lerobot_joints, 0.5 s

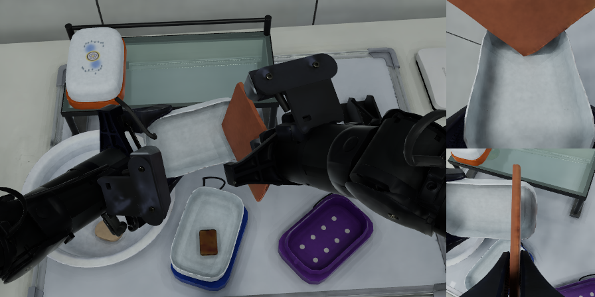R joints 50 83 -66 -18 40 38, 297 -46 247, 56 34 -76, 37 -92 -14, 6. L joints -28 87 -37 29 -24 40, 341 65 192, 68 -61 -40, -58 -12 -81, 77. Camera 2 7 729, 52 -2 -85, -5 -100 -1
{"right_j1.pos": 50.0, "right_j2.pos": 82.9, "right_j3.pos": -66.4, "right_j4.pos": -17.6, "right_j5.pos": 40.0, "right_j6.pos": 37.9, "right_grip.pos": 6, "left_j1.pos": -27.8, "left_j2.pos": 87.1, "left_j3.pos": -37.2, "left_j4.pos": 28.8, "left_j5.pos": -24.4, "left_j6.pos": 40.1, "left_grip.pos": 77}

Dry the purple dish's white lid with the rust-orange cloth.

{"right_j1.pos": 55.5, "right_j2.pos": 87.2, "right_j3.pos": -71.0, "right_j4.pos": -13.7, "right_j5.pos": 37.0, "right_j6.pos": 37.1, "right_grip.pos": 0, "left_j1.pos": -27.6, "left_j2.pos": 87.1, "left_j3.pos": -37.0, "left_j4.pos": 29.2, "left_j5.pos": -24.9, "left_j6.pos": 40.0, "left_grip.pos": 66}
